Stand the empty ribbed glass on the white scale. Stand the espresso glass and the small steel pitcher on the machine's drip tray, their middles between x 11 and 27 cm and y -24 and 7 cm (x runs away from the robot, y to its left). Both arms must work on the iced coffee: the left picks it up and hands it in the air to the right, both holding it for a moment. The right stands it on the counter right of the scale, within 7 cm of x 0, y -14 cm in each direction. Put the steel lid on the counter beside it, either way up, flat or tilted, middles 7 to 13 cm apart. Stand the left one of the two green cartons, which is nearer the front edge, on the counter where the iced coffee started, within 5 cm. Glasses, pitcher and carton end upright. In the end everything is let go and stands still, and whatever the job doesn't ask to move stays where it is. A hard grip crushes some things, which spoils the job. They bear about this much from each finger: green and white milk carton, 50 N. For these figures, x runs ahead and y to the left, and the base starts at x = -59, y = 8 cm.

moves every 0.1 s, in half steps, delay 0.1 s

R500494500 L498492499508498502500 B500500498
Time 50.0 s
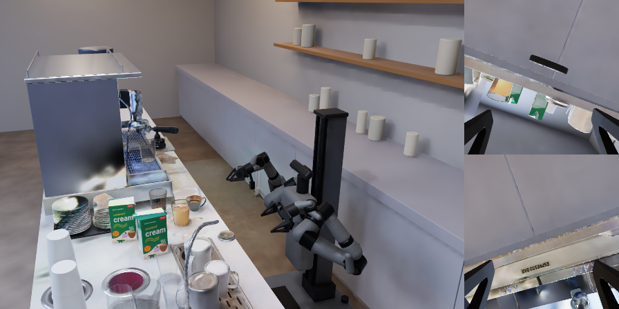C520 R495724766414539468519466408089e570766826 L534720644410536474539536415089e631767640

R500488500503498497500 L492484498514496502500
R500480500504498495500 L490474499523494506500
R501474498504498495500e462478507 L485468499531494508500e475492479
R501470496506498496500e458472505 L484464499535494507500e471492478
R503462499506498496500 L485458501533492509500
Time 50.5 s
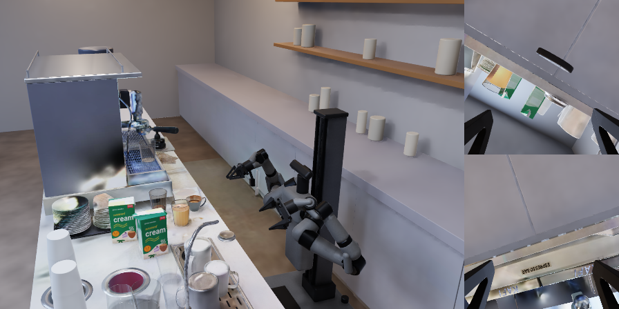C520 R494720766416545469517468407089e565761827 L531714643409537478540557428089e629765638

R503456497506496494500 L487458502534492507500
R501456496506496494500 L485460501535494507500
R501454496508496494500 L485460499536492505500
R501454496507496492500 L484462499536492505500
R501452496508496490500 L483462501534494505500
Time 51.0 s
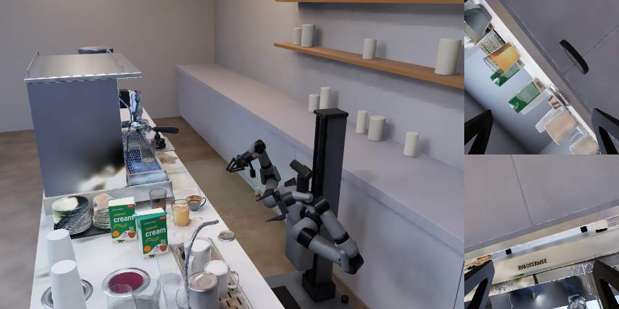C520 R495709766420551470517472406089e557749829 L528704643408536483540579453089e625759633

R501452496509496490500 L483462501535494503500
R499452496509494492500 L485460501537492503500
R497464491504492495500 L485462501537492503500
R494480498508498488500 L489472503520496502500
R498466499504498493500 L489466501520496502500
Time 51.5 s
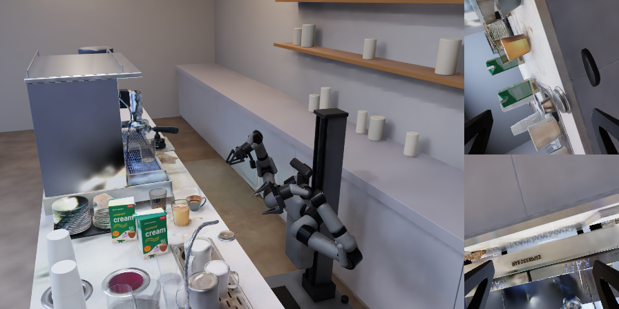C520 R494700766424557470519475405089e552737828 L525695644408537489538590480089e623751631

R501470503507500492500 L492476499517496499500
R503462499504496495500 L490464497521494500500
R504468501507498492500 L492474498516496501500
R500464500504498495500 L492464499520496502500
R502470501509500492500 L494474498517498499500
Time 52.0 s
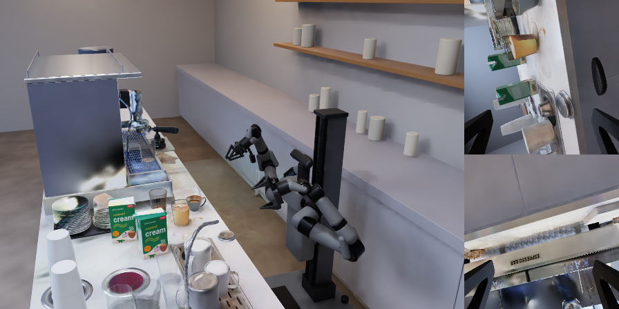C520 R494693766427561470519476405089e554727828 L523691644408538492538592497089e625743633

R501466498506496496500 L490464497523494501500
R504472501509498492500 L492476499517496499500
R502464501506498496500 L490466499521494500500
R504470499509498492500 L492474498517496499500
R503464499506498494500 L491466495521496500500e518436510
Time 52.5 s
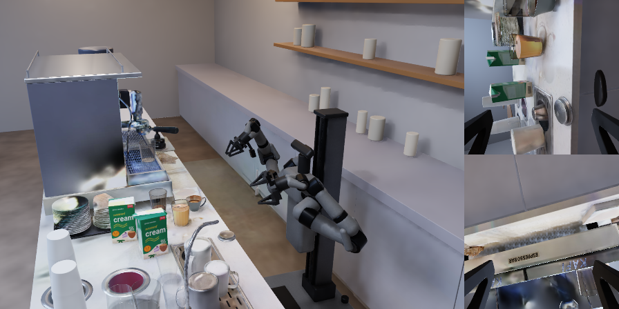C520 R494687766430565471519479404089e555716829 L521685643408538495537592514089e628734636

R502472501509498492500 L494476500517498499500e529438520
R502464501506496496500 L490466497521494499500
R504470501506498494500 L492476498517496499500
R502460501507498492500 L489464501519494500500
R501456496504496495500 L487464502532492498500
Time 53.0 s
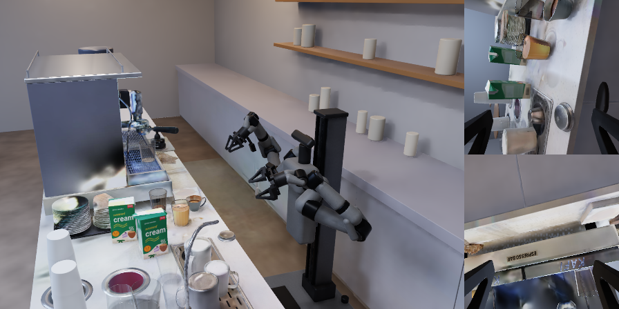C520 R494682766434570473520481404089e557705829 L519682643408539499536587532089e631721638

R504462499509498492500 L490464497521494499500
R503462499506496496500 L489462501520496498500
R504470501509498492500 L492476499516496497500
R502462501504498493500 L490464499519494500500
R504472501509498492500 L494476500516498497500
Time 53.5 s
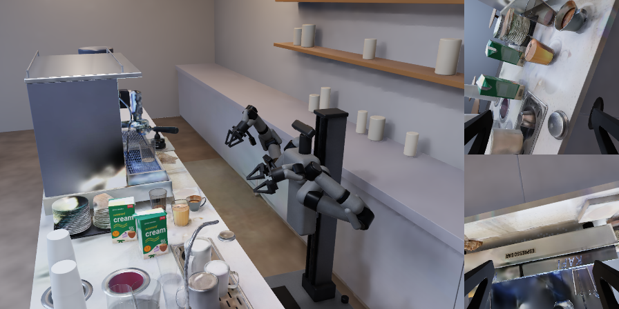C520 R494675765437573474520483404089e558694829 L517676643408539502534579551089e633708639

R502462501506496496500 L490464499520496498500
R503470499509498492500 L492476498517496499500
R501460503509498490500 L490466499521494499500
R500456500504496495500 L487462500533492496500
R501462503507498492500 L490462499520494498500
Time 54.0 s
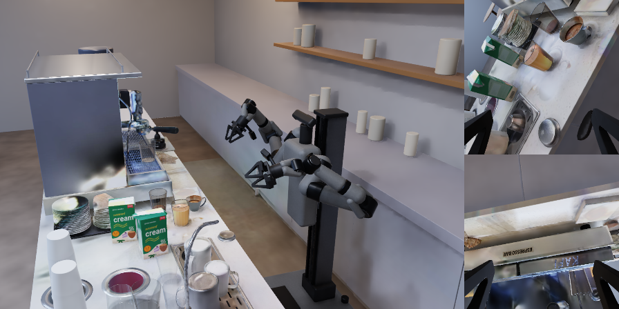C520 R494667765441577475523486404089e559682829 L515670643408539506533567567089e635696640

R501462503504498493500 L490462499520496496500
R503470503509498490500 L494472500516496497500
R502462501506498496500 L492468498520494496500
R504470501509498492500 L494474498515496499500
R501462503506496494500 L490468497520494496500
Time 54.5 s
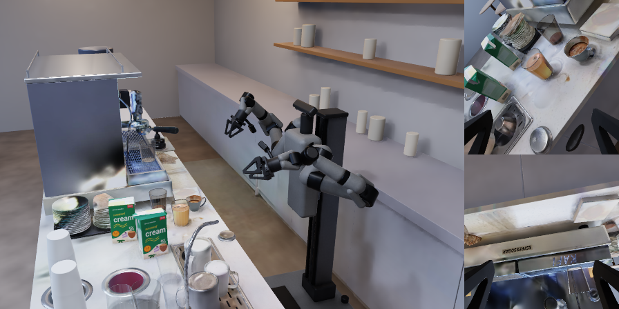C520 R494661765445580476523487404089e559670829 L513664643408538510531555578089e634683638

R503472503507498492500 L492476498516496497500
R503460503507498492500 L490468499520496496500
R500458500504496495500 L489456496529492495500
R501464504509498492500 L492468499521494494500
R501464503509498490500 L490460497518494495500
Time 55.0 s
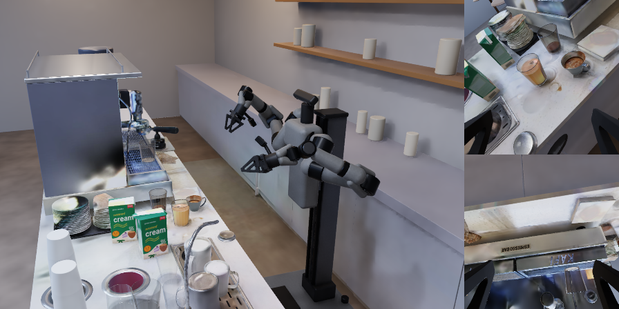C520 R494654765450584478525489404089e559659829 L510658643409539513528537589089e633671638

R502462501506496496500 L488456498530492493500
R501468503506498494500 L492466499521496494500
R501470503509498492500 L489462496518494495500
R501468503508498494500 L488460498527492494500e482446490
R501466503506498494500 L487454500532492493500e479446487
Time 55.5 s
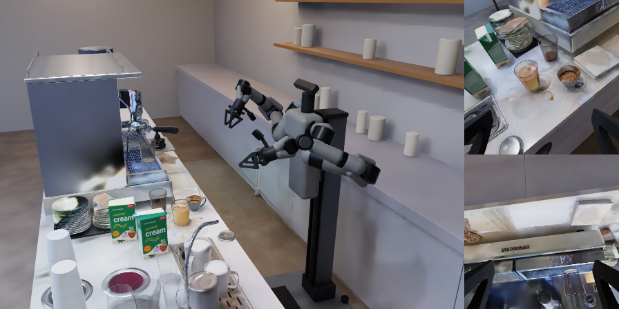C520 R494648765455587480526492404089e559647830 L508653643410540517524513596089e631658636

R503474503506498496500 L490450497520494496500
R501476504505498497500 L492464498514496496500
R501484503 L495482496508496496500
R501492503 L498490499e493494496
Le494504498
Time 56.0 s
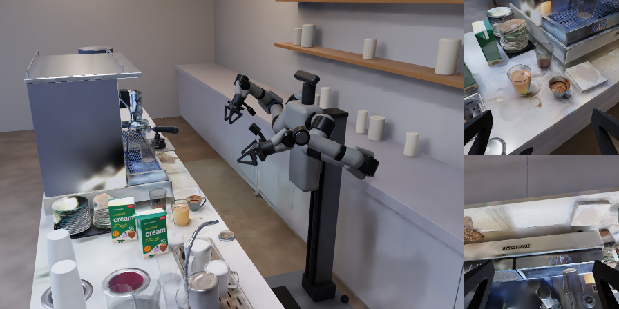C520 R494644765457588482526493404089e559639830 L506646643410540520521500598089e629651634

hold
L501500496
L501500496
hold
hold
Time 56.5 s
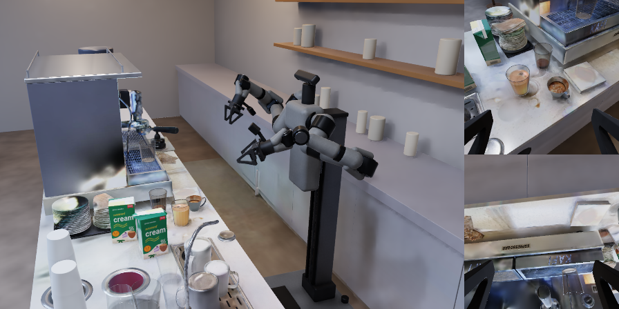C520 R495644765457588482527493404089e559639829 L506646643410540520521500598089e628652634

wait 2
B505502500
B509504500
B513506500
B516507500
B517508500
B518508500
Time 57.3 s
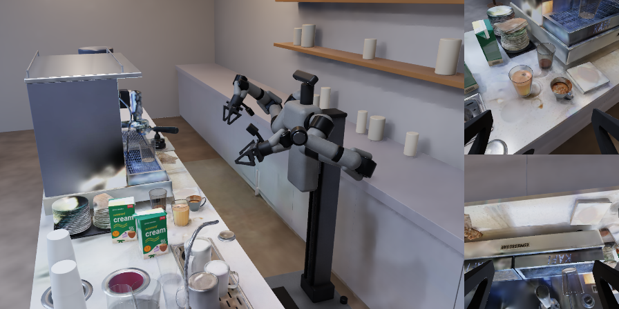C520 R492644763457588482527494404089e556639827 L503647640411540519521500598089e625652632

B518508500
B518508500
B518508499
B517508499
B517508500
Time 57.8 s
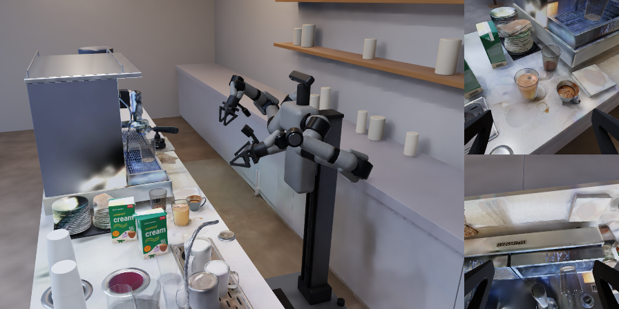C520 R487644759457588482527494404089e552639823 L498647636411540519521500598089e620652627

B517508500
B517508499
B518509499
B518509500
B518509500
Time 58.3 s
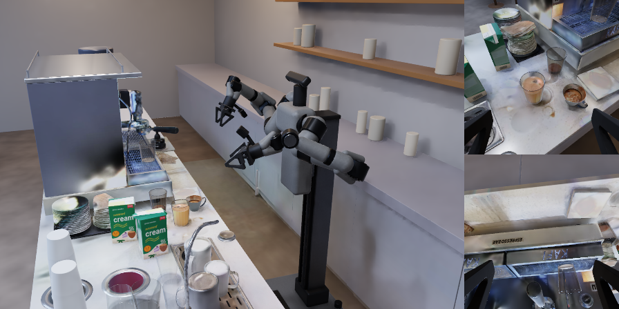C520 R482644755457588482527494404089e547639819 L494647632411540520521500598089e616652623

B518508499
B517508499
B517508500
B517508500
B517508500
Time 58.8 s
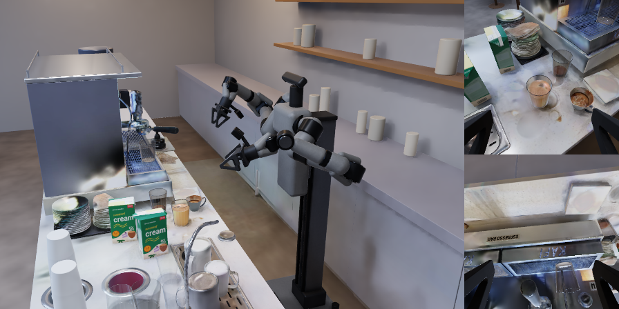C520 R478644751457588482527494404089e543639815 L489647628411540520521500598089e611652619

B518508500
B518508499
B518508499
B518508500
B513506500
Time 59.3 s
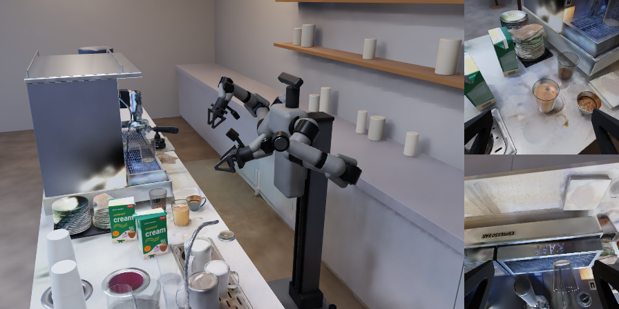C520 R473644747457588482527494404089e538639811 L484647624411540520521500598089e607652615

B508504500
hold
hold
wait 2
L499498497e500498500
L496496494499502502500e500500500
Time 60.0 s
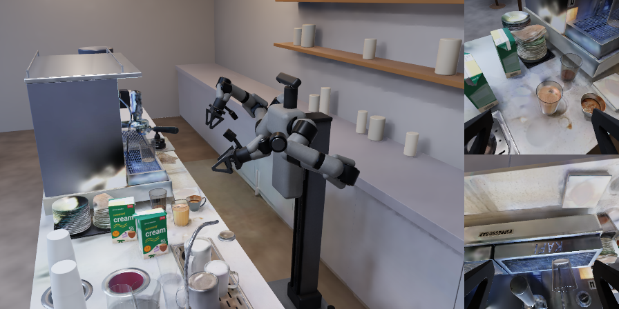C520 R472644746457588482527494404089e536639810 L483646623410540519521500598089e605652614

L494494487499504504500e499502502
L493496483500506506500e501506503
L490494474499508510500e503508505
L489496469497510510500e501510504
L491500468496510507500e499512504
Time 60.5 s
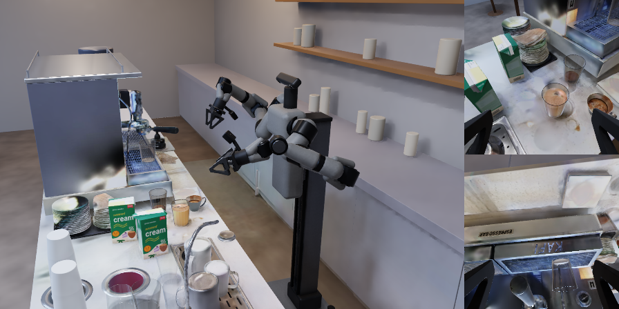C520 R472644746457588482527494404089e536639810 L481647618410537523527505596089e605654614

L494504467494512506500e497512503
L496512465492514506500e498514506
L499522464491516501500e496516505
L503532465488518498500e494516504
L508538467487520496500e494518506
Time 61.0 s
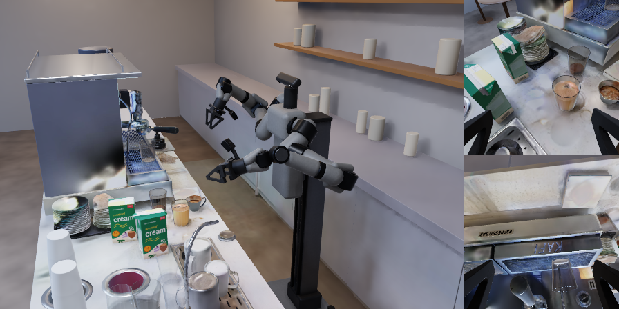C520 R472644746457588482527494404089e536639810 L480653609413539532540515591089e604658615

L514550471489520490500e494518506
L517560472488520486500e494518506
L522566476488522484500e494518506
L528572479490522480500e493518508
L533576481490522478500e493516508
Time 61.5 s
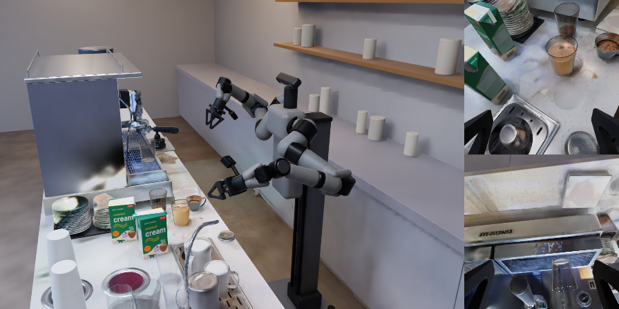C520 R472644746457588482527494404089e536639810 L485671602428555541558518579089e602663617

L536574486491522476500e494514506
L540574488491518474500e494514506
L540568492493518475500e494514506
L538560493495516475500e492512506
L535550495497514478500e492508504
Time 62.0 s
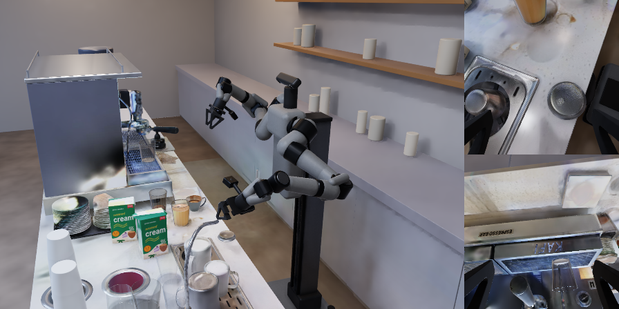C520 R472644746457588482527494404089e536639810 L495691599450573546574508567089e601667618

L530538497497512482500e494506504
L523530499500508487500e495504503
L513516500501506492500e497502501
L506506500e497500501
hold
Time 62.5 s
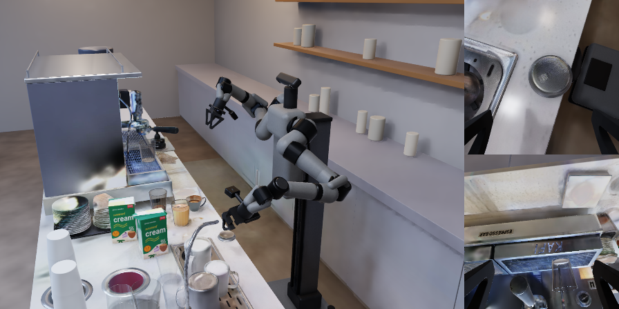C520 R472644746457588482527494404089e536639810 L500697598461579547578501563089e600668619

hold
hold
hold
hold
hold
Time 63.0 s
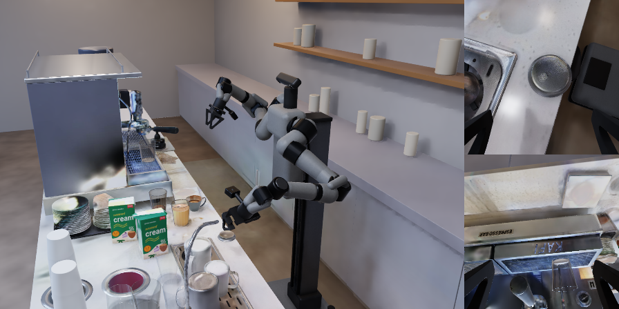C520 R472644746457588482527494404089e536639810 L500698599461579548578501562089e600669619

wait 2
L497510516
L494526532
L488538544
L487548546e513480492
L480552542e505474483
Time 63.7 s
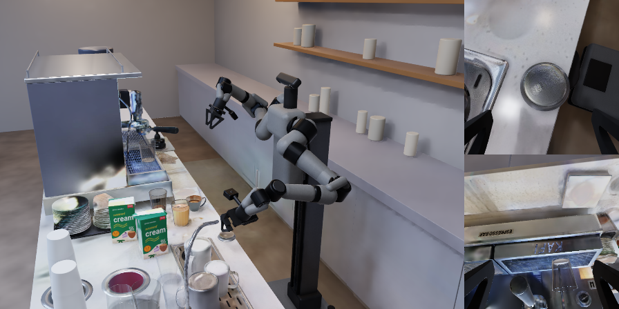C520 R472644746457588482527494404089e536639810 L497705605460578548578502562089e600669620

L480550536
L485528520
L484514510
L482518509
L489514509
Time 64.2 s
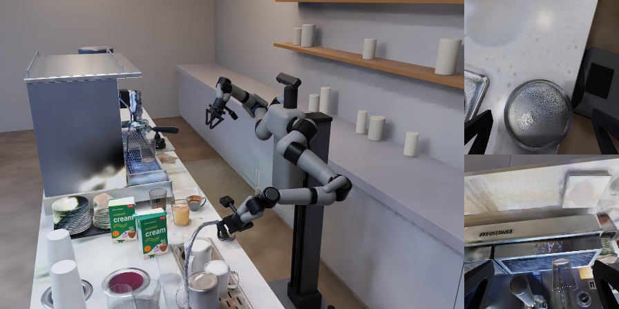C520 R472644746457588482527494404089e536639810 L493715613461578549579500562089e600668618

L496500501500500500495
L497494495500500500495
L497494495499500502490
L499494497499500502490
L498496499500498500490
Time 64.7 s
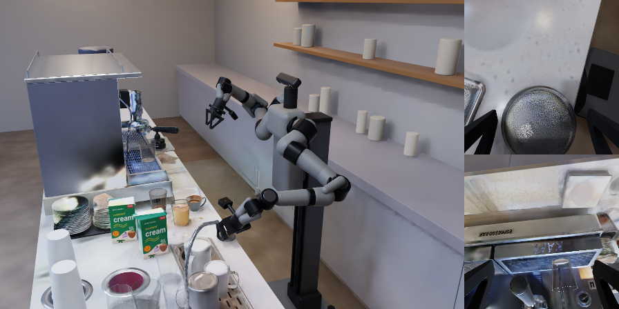C520 R472644746457588482527494404089e536639810 L493716613461578550579500561075e599668618

L499496502500500500490
L501496498500500500490
L501498498500500500490
L500496500500500500490
L500496500500500500495
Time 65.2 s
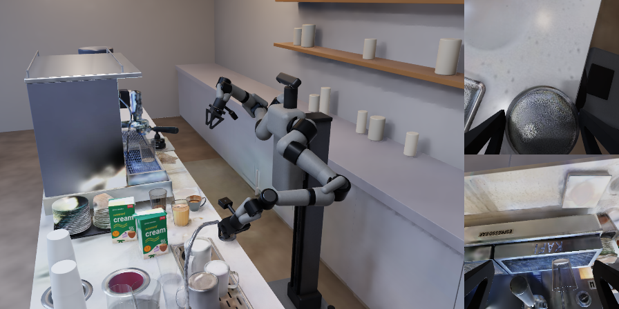C520 R472644746457588482527494404089e536639810 L493716613461578550579500561066e599667617

L500498500500500500495
L497486503500500500495
L494472506500502500505
L489466515
L484462522500506500500
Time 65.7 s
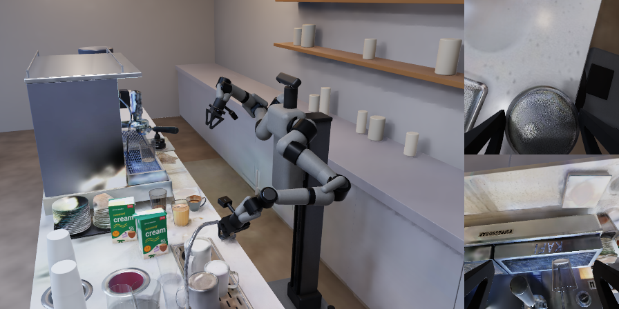C520 R472644746457588482527494404089e536639810 L492713614462578549579500562066e599667617

L488476517
L496488507
L501496503
L501498503
L501496504
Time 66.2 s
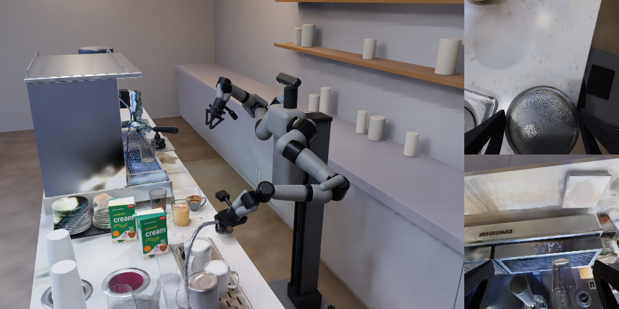C520 R472644746457588482527494404089e537640810 L490709615462578550580501560066e597666615

L501496504
L501498503
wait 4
R497500501496504501500 L489486515500504500500
R495504503491510501500 L478474531500506500500
R496506505485512500500 L465460543499510502500
R496504507484514499500 L458458545497512503500
R494504506485514501500 L459462543497512503500
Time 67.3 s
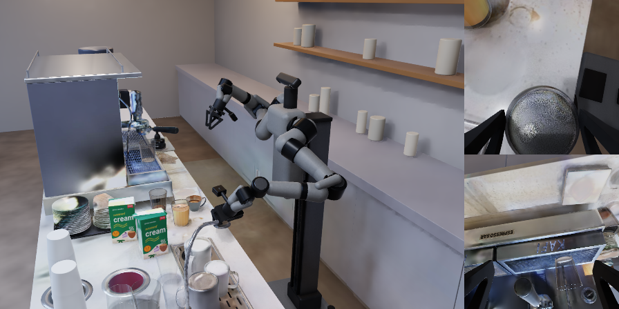C520 R471646747455587479520486403089e540642810 L486705625467578554584498554066e592663612

R494506504485514501500 L459464543497510503500
R496506505484514499500e518534497 L459466548497510503500
R494506506483516501500e516538495 L458466552496510505500
R494486504489510507500 L469472524494504504500e469474486
R494486504488510505500 L470476528494502504500e468478488
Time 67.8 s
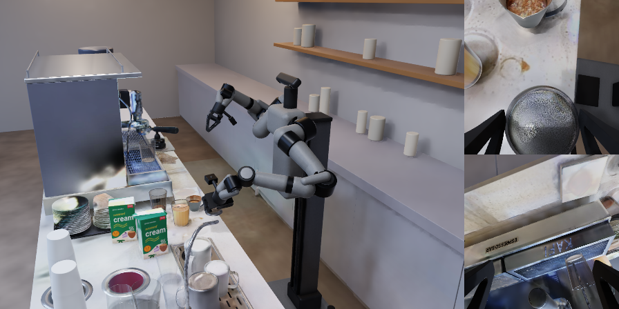C520 R470650748453584474508475404089e545649810 L478700638472577557589499545066e582658608

R494498504483512501500 L468480547497504503500
R494502506481514500500 L464476560499508504500
R496502505490508499500 L467476529496504507500
R497504503490508499500e509520492 L469478532496502505500
R494504505484512499500e514528490 L468484547497502503500
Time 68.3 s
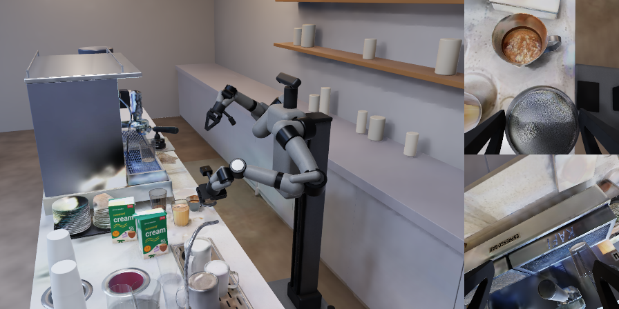C520 R469651749451581469500464407089e550653809 L473697650476579557591498541066e573657607

R491500508481514500500 L464480566501506504500e449498507
R494496504487510500500 L471480533498502506500e466488502
R495500503488508498500 L472484529496500505500
R495504503484510497500 L468488547496500505500
R494506506482512496500 L467488569499504504500
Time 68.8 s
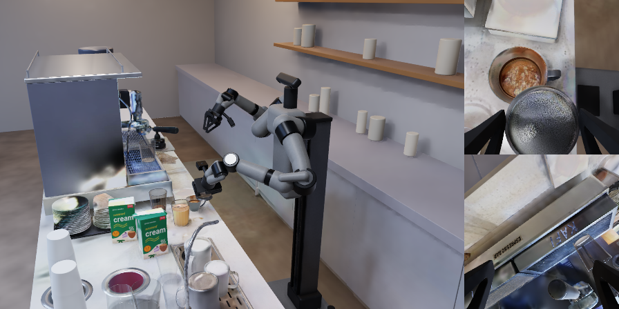C520 R467652750449578463491452412089e553658807 L468697664478578558593498538066e563658609

R497504503488508498500e508522488 L473482538
R497504503488508498500e506524487 L471484533498500506500
R494498506485512500500 L470494547497500503500
R491500508482514496500 L469490570501504504500e446500525
R495500503488508498500 L474486542e464492514
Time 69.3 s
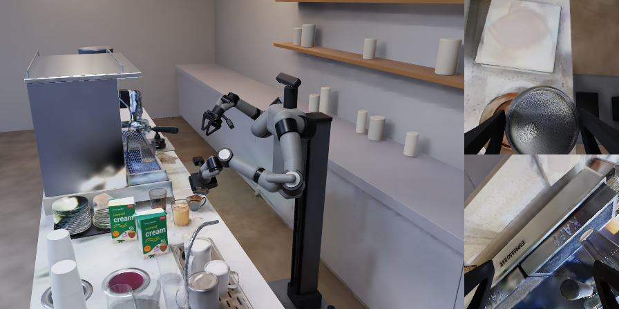C520 R466654751448574458482442420089e557663804 L463696679480578559594499534066e553660615

R497504503489506496500 L471488533499500504500
R494506504483508495500 L471496552497502501500
R494508506479512493500e511528480 L469496572
R496502507488510498500e504526480 L474488542500502506500
R494496506490508499500 L473492540501502504500
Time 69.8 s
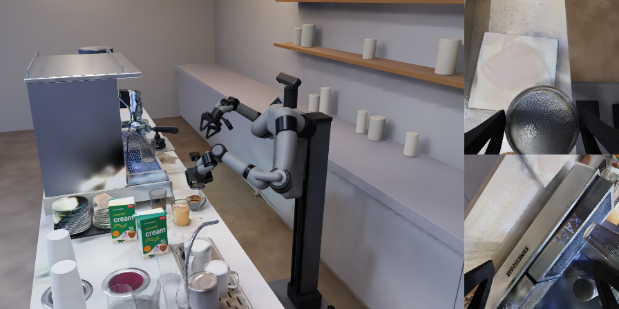C520 R465657752448571452474434430089e559666802 L458695692481577561595499531066e543661621

R492498506485510495500 L472504550497502501500
R493502508481512494500 L469502572499504504500
R496500505486508498500 L475490545500504506500
R496502505487506496500e503520484 L473496540
R494504506483508493500e502522482 L468510547497502503500
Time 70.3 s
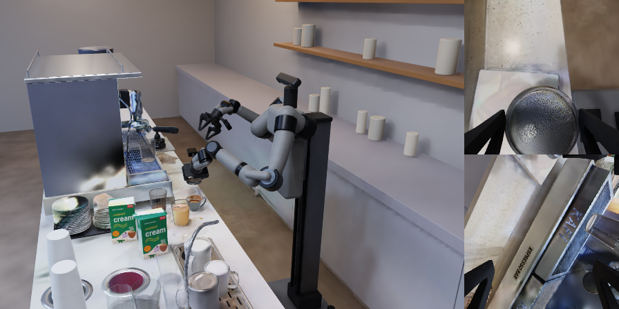C520 R464659753448568449466428439089e561670799 L453697703483578560596499529066e535663629

R493502508481512494500 L468510567499504502500
R496498505489508496500 L477496547501504504500
R496502501489506496500 L472500541500504506500
R495504503483508493500 L468516548498504506500
R494506505480508491500 L468522561
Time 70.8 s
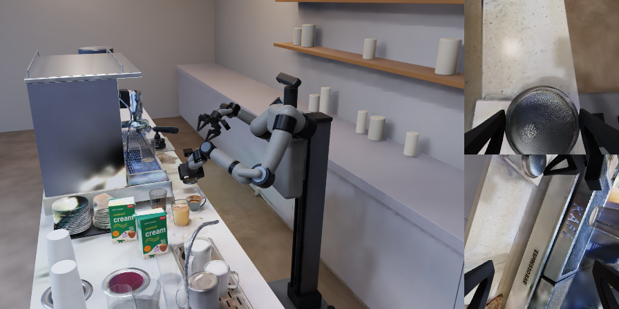C520 R462661755447565445458424451089e562673796 L447703715485579560597498526065e528663638

R496502505487506496500e499516483 L479504546
R496500507489506496500e497518482 L480506536501502504500
R495498509489506494500 L478520531
R496500505489506494500 L483528528499502502500
R496498505490506497500 L486514529
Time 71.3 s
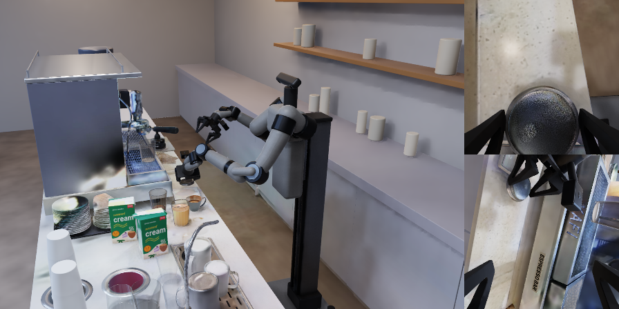C520 R462663755448562441452422460089e563676794 L444708725486578561597499524065e523664647

R496498505490504497500 L484508522
R497496503494502498500 L489504513
R496494505494504498500 L493504508
R496494505494504498500e497508491 L492508506
R496496505494502498500e495510488 L492512506
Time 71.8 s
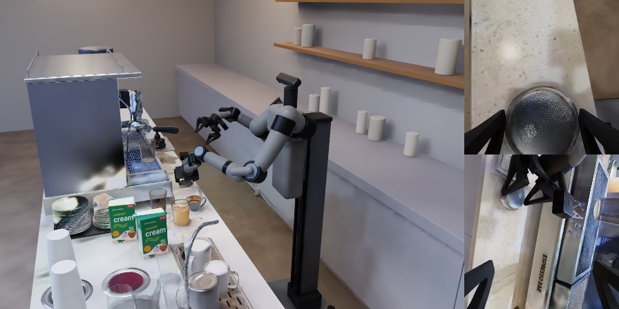C520 R461663756448561440449421464089e563677793 L442711728486578561597499523065e522665650

R497496503494502498500 L494510506
R496494505494504498500 L494508506
R496496505494504498500 L492508504
R499496504 L493504502
R499494502 L493498502
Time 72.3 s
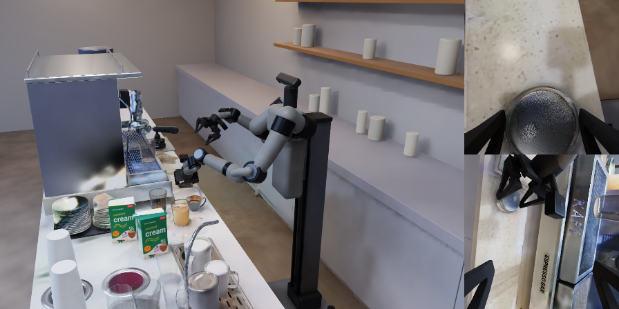C520 R461664756448560439448421467089e563678791 L442714729486578561597499523065e522666652

R499494502 L493496502
R499494502 L494496500
R499496502 L494496500
R499496502 L494496500
R499496502 L497496501
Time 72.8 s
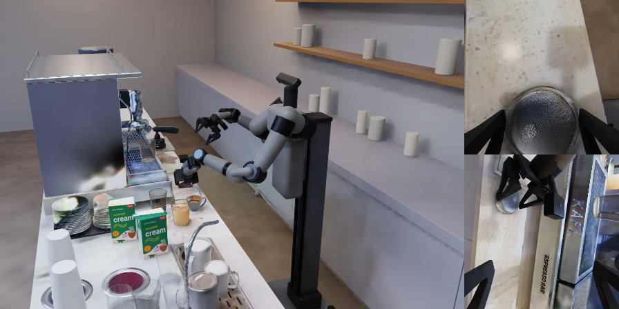C520 R461664756448560439448421468089e563678791 L441714729486578561597500523065e522666652

R499496502
R499496502
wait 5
L500498500500502500525
L500498500500502500525
L501498498500502500516
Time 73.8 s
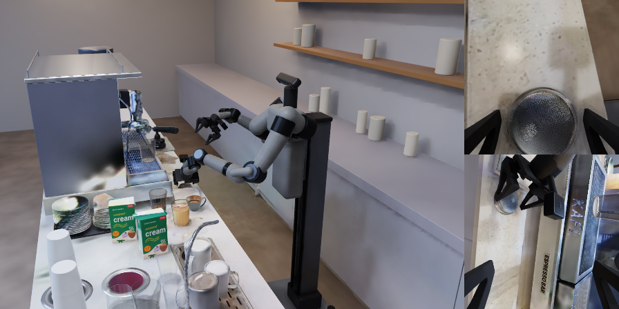C520 R461664756448559439448421468089e563678791 L441714730485578561597501523087e522666652

hold
hold
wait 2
R497500501495502496500 L504482489
R497502503489504494500 L507468477
R497506503483506488500 L511454457
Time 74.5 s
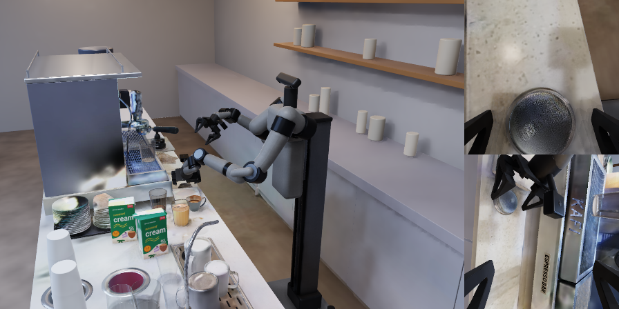C520 R461664757448558438446421471089e564679791 L442711728485578561598502522089e523666650

R496510505478510484500 L519452447501498498500
R497508503486506491500 L511470459
R499506502488504492500 L514478456503496499500
R499506502485506489500 L523474447
R496510505483508486500 L527468435503496499500
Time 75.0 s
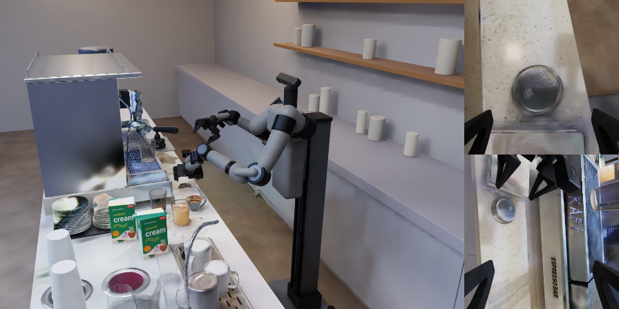C520 R460665758449553432437424487089e564680790 L446702718484577562598502521089e528664639

R496512505483506486500 L527478429503496499500
R499510504483506486500 L527478429506498500500
R499510504483506486500 L525482428506498500500
R499506502490504491500 L518492457
R499508504488504490500 L513490458504500499500
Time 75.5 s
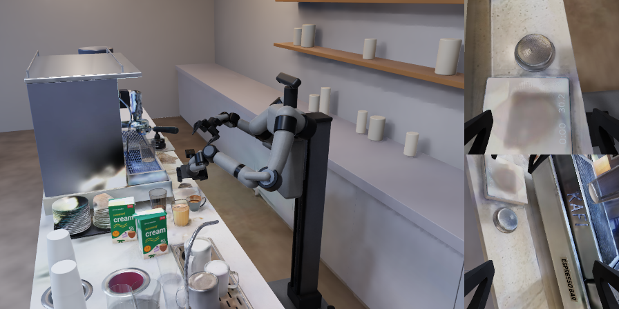C520 R459667759451549428429430501089e565681789 L451698701482575563597502525089e537663627

R499508502485504487500 L513478447508502501500
R498512506484506484500 L511476426508500501500
R499506502490502491500 L509488452
R499506502490502491500 L511490459504502499500
R499508502487504488500e499504491 L510480449508504501500
